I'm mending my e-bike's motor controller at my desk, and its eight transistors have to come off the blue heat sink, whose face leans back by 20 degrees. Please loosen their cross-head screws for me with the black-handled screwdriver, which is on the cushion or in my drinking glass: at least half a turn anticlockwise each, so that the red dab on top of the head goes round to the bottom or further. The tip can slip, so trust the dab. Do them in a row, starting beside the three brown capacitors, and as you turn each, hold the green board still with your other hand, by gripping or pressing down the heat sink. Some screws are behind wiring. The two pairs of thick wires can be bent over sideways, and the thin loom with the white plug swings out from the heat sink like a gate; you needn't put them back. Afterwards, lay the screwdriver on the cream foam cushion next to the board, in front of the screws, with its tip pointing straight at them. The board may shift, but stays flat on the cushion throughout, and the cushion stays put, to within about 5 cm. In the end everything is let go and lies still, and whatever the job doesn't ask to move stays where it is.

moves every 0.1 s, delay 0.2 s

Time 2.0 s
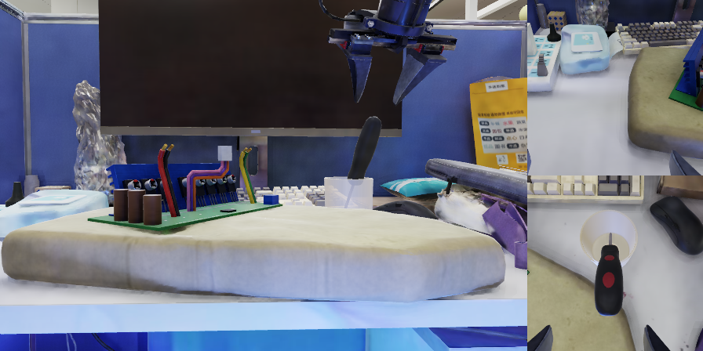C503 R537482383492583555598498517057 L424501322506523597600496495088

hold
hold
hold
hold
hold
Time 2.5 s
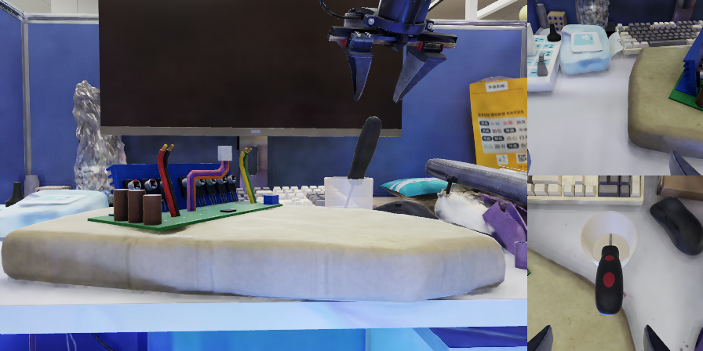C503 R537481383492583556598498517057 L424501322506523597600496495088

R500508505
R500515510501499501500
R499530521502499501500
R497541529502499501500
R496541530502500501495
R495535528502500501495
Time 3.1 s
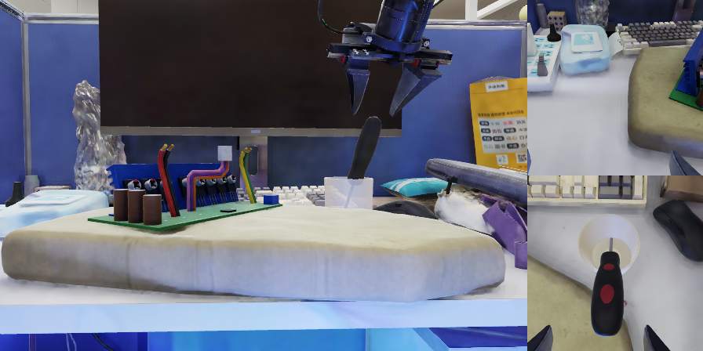C503 R537488387490582556598499518057 L424501322506523597600496495088

R495523521502500501490
R497516515501500500493
R498506509501500500460
R499502505501500500460
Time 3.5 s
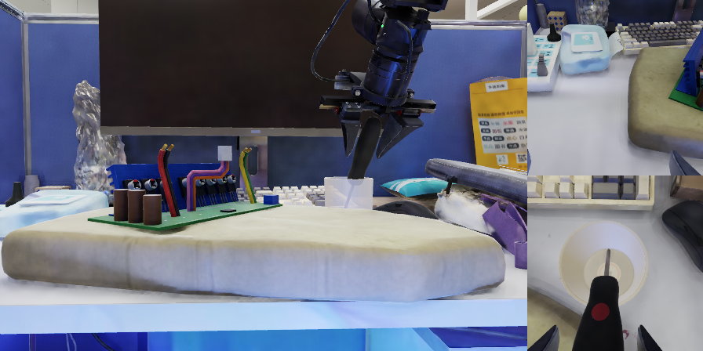C503 R536501395490582556598499518048 L424501322506523597600496495088

R500502503501500500467
R499502503501500500474
R499502503501500500474
R499502503501500500474
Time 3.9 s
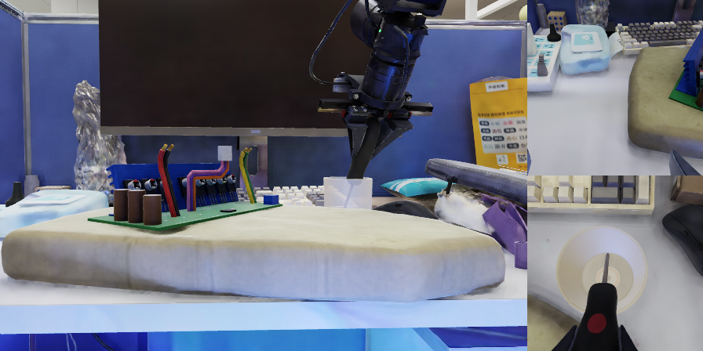C503 R536501396490582557598499518026 L424501322506523597600496495088

R500494499
R501486495
R503471490
R504457486500500501490
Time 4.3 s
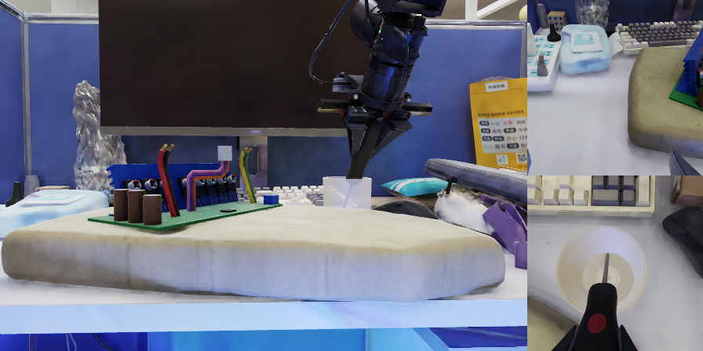C503 R536501396490581557598499518026 L424501322506523597600496495088

R506445484500500503490
R508443482499500505490
R505447474498501510490 L504498506497502500500
R502450468497502513490 L508496512494504500500
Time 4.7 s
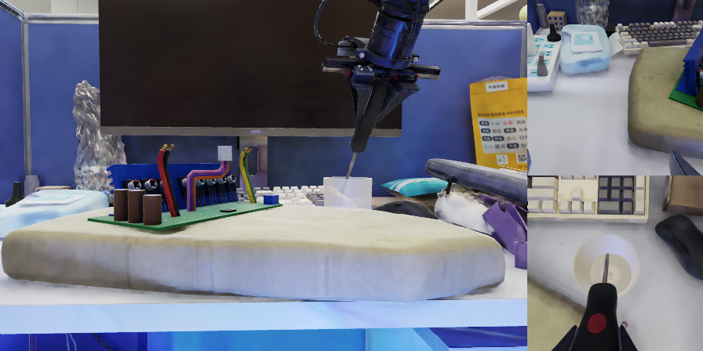C503 R537486392488581557598501519026 L424501322506523597600496495088

R485474455496502522490 L518487527489510499490
R469497444495502530490 L526481539485515499490
R459511441495503535490 L534478549481519498485
R457510446497504536490 L537479552478520499489
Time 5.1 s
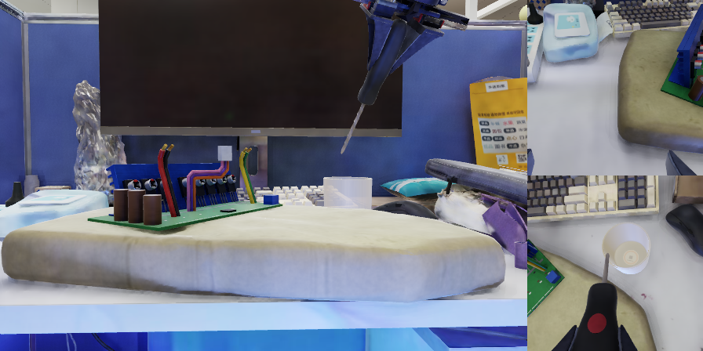C503 R536473378474580555596521516026 L428500328514538592599494488082

R458508448498504536490 L538487552476521499486
R459507449498504536490 L538494549474521499491
R459507454497503534490 L538501548474521499488
R458507459497503532490 L538505546474520500491
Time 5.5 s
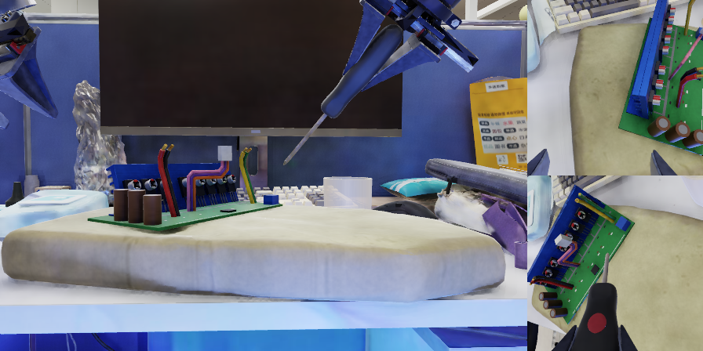C503 R522481355445566551580560509026 L441493350535562571593485467063

R458510471499503526490 L535509541476518500490
R458511479499503522490 L533509536478517499493
R468507491500504516490 L523507522483512499495
R477504497501503511490 L515505509488509499500
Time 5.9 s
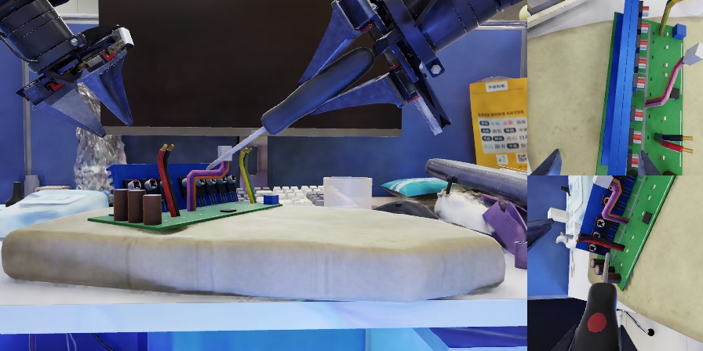C503 R507489338427547549555583502026 L454494372548578540584472453049

R489499502502503507490 L507501500493505500500
R496496503501502504490 L503499497497502499500
R499495503 L501499496
R500497502 L502498497
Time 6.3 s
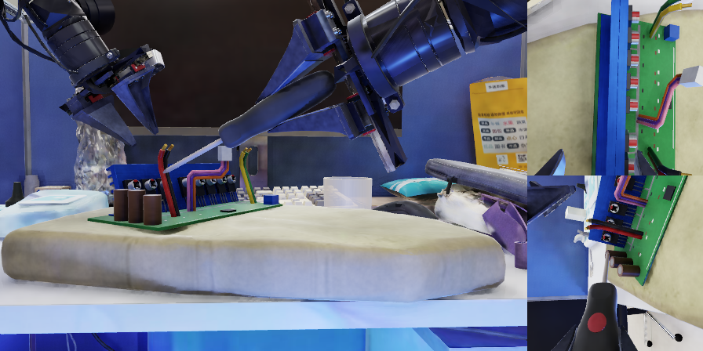C503 R499492336423539551545589501026 L459496377551582525579466450046

R500497502 L502498497
R500496502 L501498497
R500497502 L501498498
R500498501 L501497498
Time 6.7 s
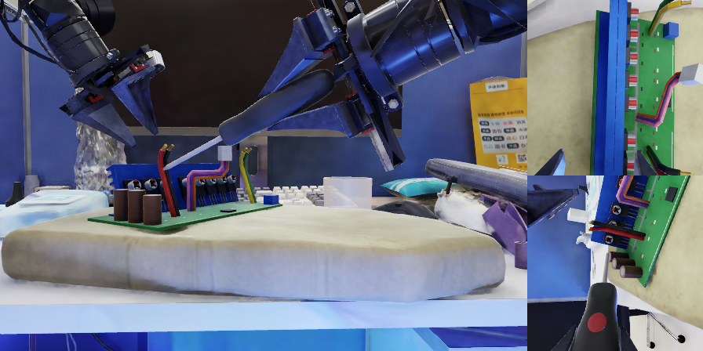C503 R499491336423538552544590500026 L459496377552582524579465450046

R500498501 L500497499
L500498499
hold
hold
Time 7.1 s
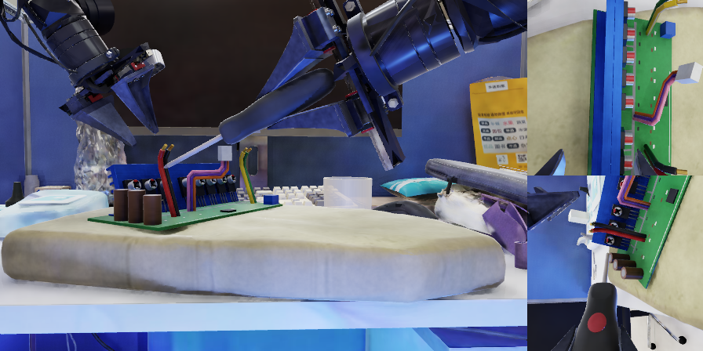C503 R499491336423537552544590500026 L459496377552582524579464450046

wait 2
R498501502490504507490 L506506501
R497502503479509514490 L511512502500501500500
R496503503468513521490 L519522505501501500494
R495503503462516525490 L523531508502501500494
R494502503459517528490 L519531509501500500492
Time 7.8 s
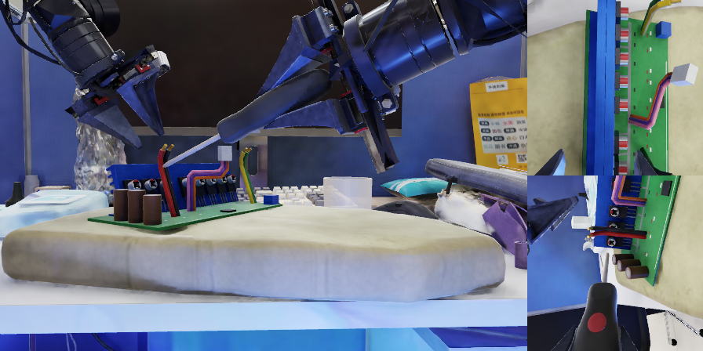C503 R499491337423537552533593483026 L462497376553581524578464448044

R494502503458518528490 L512523510501499501495
R494502504458518528490 L505512507501499501463
R495502504458518528490 L500507504500499501465
R495503503458518528490 L501504501500500500480
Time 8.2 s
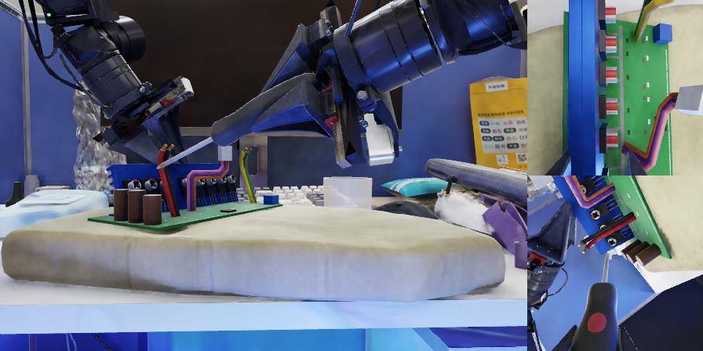C503 R497493339422537551495576436026 L469506378553581524577465447028

R494503502458518527490 L503503500499500499485
R494503502457518527490 L502506498499500499485
R495503503457518528490 L500509496499500499485
R497504501472512518490 L500508497
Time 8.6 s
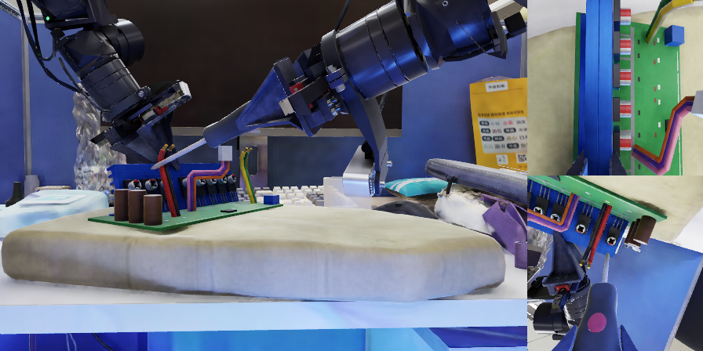C503 R495493340421536550458528414026 L468507379553581525578465448016

R499503500487505508490 L500508497
R499502499497501502490 L500508497
R500502499 L500508497
R500502499 L501508497
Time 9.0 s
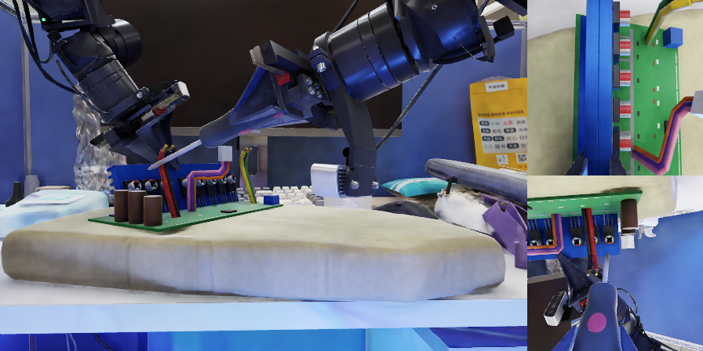C503 R494494340421536550444493417026 L468507379554580526578465448016

R500503499 L500508497
R500503498 L500507497
R500502498 L501507497
R500502499 L500507497
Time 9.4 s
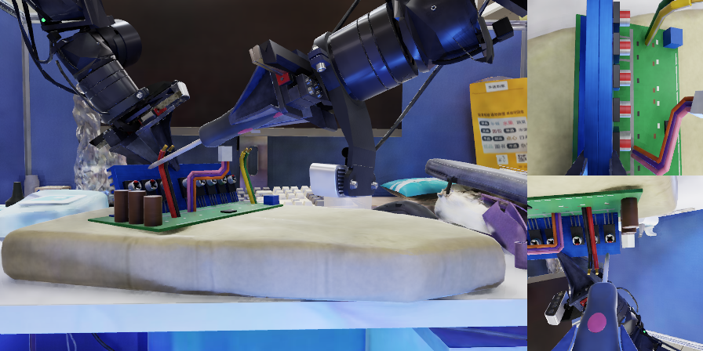C503 R494494340421535550444493417026 L468507379554580526578465448016

L500507497
L501507497
L500508497
L500507497
L500507497
R498506499 L500507497
R496511499499500499490 L501507497
R495509501 L500507497
R496503504 L500507497
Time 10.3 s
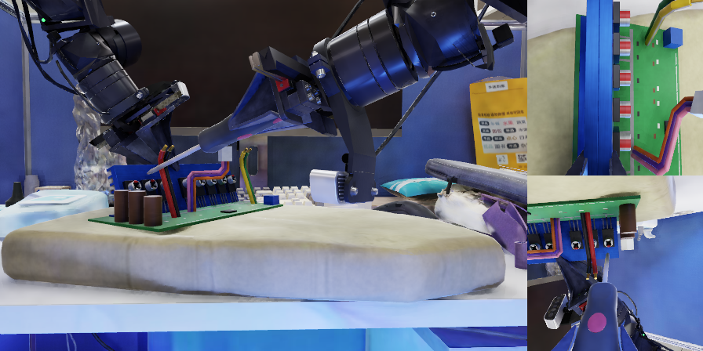C503 R493496340421536549445492417026 L468507379554580526578465448016

R497499506 L500507497
R496497506 L500507497
R497498504 L500507497
R499498503 L500507497
